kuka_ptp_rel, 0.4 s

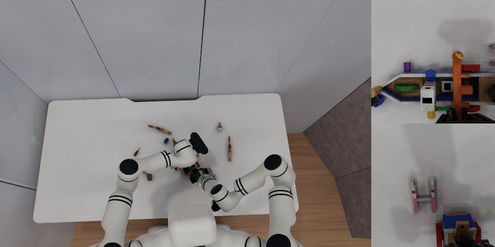R joints 68 97 5 105 20 -62 99, 300 -29 71, 43 25 -87, -52 85 -1, 14. L joints -81 -111 -34 -52 -72 72 -188, 332 35 58, 5 7 -100, -85 -52 -7, 11. Camera 68 22 1350, 34 -1 -94, -3 -100 0

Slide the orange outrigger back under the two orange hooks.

R: PTP_REL {A1 0.00, A2 0.00, A3 0.00, A4 -0.05, A5 -0.03, A6 -0.01, A7 0.00}
R: GRIP(0.0)
L: PTP_REL {A1 0.80, A2 0.50, A3 -0.24, A4 -1.38, A5 -0.35, A6 -0.41, A7 0.04}
L: GRIP(0.0)
